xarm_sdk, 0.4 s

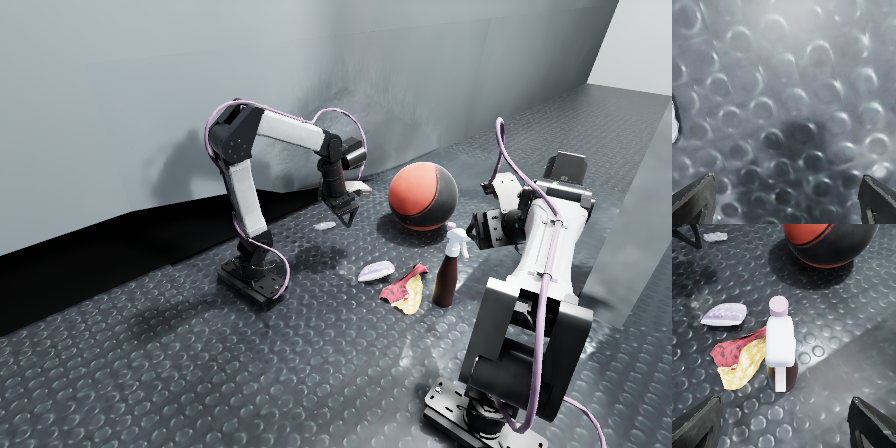R 215 -180 278, 47 64 -61, 81 -58 1, 63. L 276 235 117, 20 -7 -98, -41 -91 -2, 71. Camera -457 -352 691, 65 54 -54, 64 -77 0
right.set_servo_cartesian([215.4, -179.5, 277.9, 179.2, -52.5, 55.1])
right.set_gripper_position(595)
left.set_servo_cartesian([276.5, 234.7, 117.0, -178.8, -12.1, -24.2])
left.set_gripper_position(674)

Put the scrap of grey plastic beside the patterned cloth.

right.set_servo_cartesian([215.2, -179.3, 278.2, 179.2, -52.6, 55.1])
right.set_gripper_position(598)
left.set_servo_cartesian([293.5, 344.2, 134.7, -179.5, -16.1, -13.8])
left.set_gripper_position(669)
